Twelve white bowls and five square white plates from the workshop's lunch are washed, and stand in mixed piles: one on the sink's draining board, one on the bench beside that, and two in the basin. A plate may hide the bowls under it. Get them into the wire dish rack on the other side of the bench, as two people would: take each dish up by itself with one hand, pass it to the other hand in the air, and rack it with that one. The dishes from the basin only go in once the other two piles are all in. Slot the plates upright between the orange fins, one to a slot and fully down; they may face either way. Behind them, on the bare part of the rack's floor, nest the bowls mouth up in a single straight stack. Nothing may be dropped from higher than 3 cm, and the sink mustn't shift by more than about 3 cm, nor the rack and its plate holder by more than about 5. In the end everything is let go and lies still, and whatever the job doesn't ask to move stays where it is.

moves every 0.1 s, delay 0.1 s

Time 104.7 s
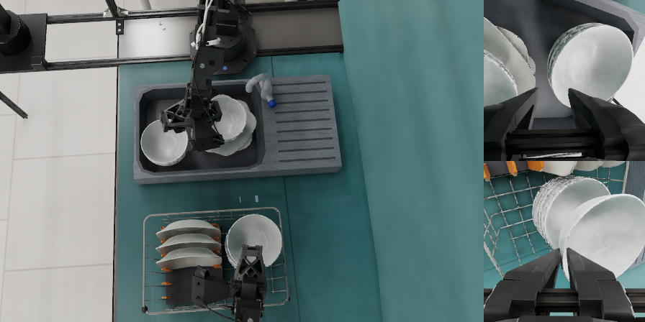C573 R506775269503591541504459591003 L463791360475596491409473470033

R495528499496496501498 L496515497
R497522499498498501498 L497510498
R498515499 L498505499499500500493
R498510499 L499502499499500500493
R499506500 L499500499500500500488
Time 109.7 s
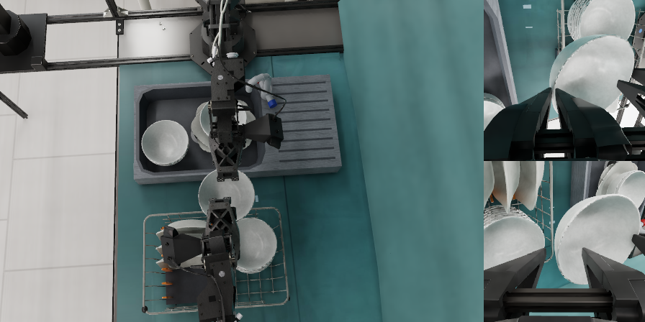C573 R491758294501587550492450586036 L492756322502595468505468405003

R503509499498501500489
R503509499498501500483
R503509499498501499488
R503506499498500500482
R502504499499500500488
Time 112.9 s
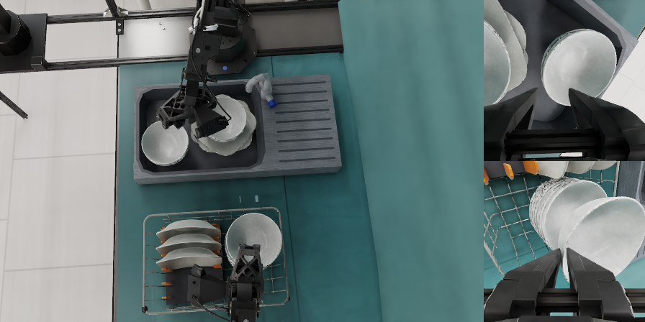C573 R505770269505590542506457590002 L462787361477595479420469448033

L500515508506501499500
L500516509506501499500
L500511507505501500500
L500507504
L500504502
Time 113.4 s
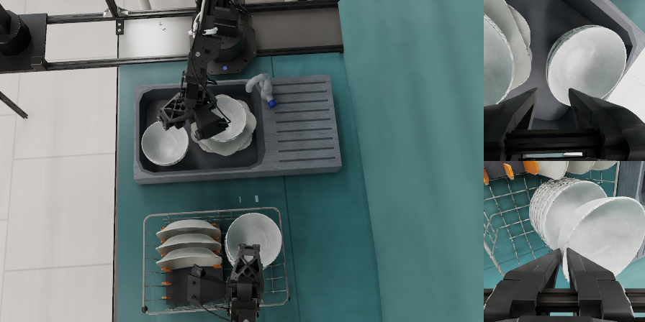C573 R505770269505590542506457590002 L462791363477596483420472448033

L500502501
hold
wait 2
R500506500499497500499 L500506500499500499500
R499512500499494500499 L501511500
R499522499498493500499 L499516498
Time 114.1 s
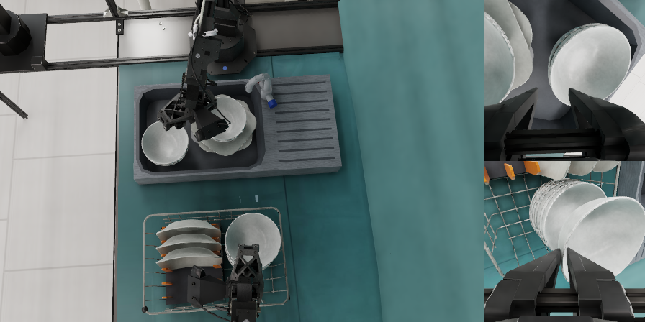C573 R504771269504590542503457590002 L462793364477596484420472447033

R499529498497493500499 L496519497
R500528499497496500499 L495515497
R500523499 L495510498
R500516499 L497505499499500500492
R500511499 L499502499499500500492
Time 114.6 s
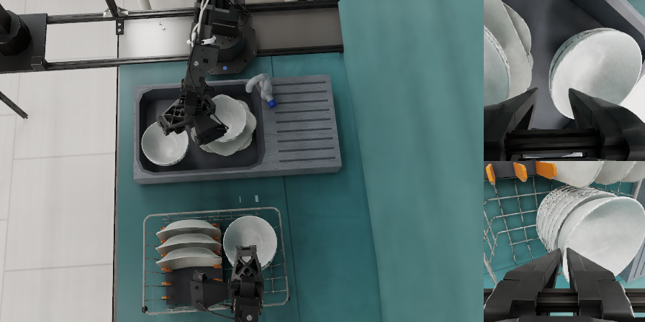C573 R504780269501591541496460591002 L461799363478596484419473447032

R500507499 L499500500499500500488
R500505499 L500500500499500500492
R500503499499499500516 L499500500499500500488
R500503499499499500516 L499500499499500500492
R501503499499500500512 L499499499499500500484
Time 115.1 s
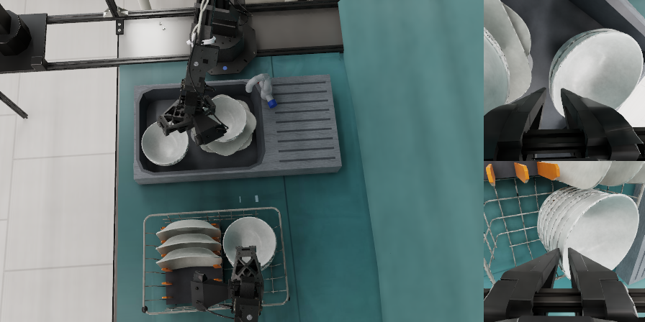C573 R504782269501591541495459591010 L460799363478596483420472448014

R500503499 L500499500500500500488
R501501498
R500498498 L500500500
R500491495 L500492500
R501484492 L500484500
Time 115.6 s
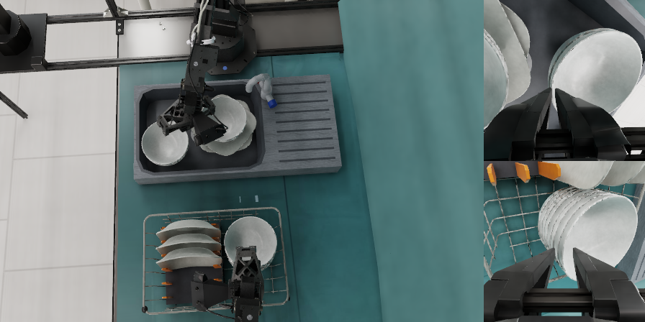C573 R504782269501592540495460592017 L460799363478596483419472448002

R499471495 L501464498
R498461499 L501446493498498500499
R493453511502500500525 L513433478497488501499
R488448522502499500525 L524429465496478501499
R483446530502498500514 L539437450496466501499
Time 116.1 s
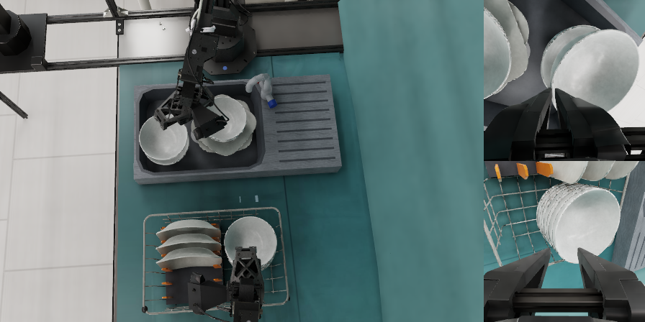C573 R503769269501592540496460592034 L462783361479596484424474441002

R482447534 L549446440496459501499
R482452536501498500500 L553456436496456501499
R483458535 L555460435496455501499
R486472531 L550464441496460500499
R489482527502499501500 L545467447496464500499
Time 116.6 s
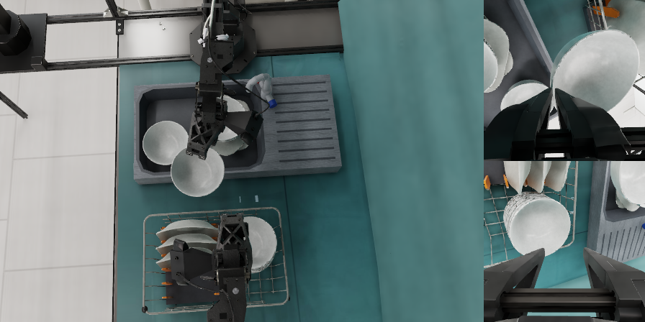C573 R497750283500592540495460592042 L481764336492596472475471408002

R492493519 L534474462496475499499
R495499512 L525479474497483499499
R496499507 L515484486497491499499
R496497503 L508488492497496499499
R497496501 L506490495497498499499
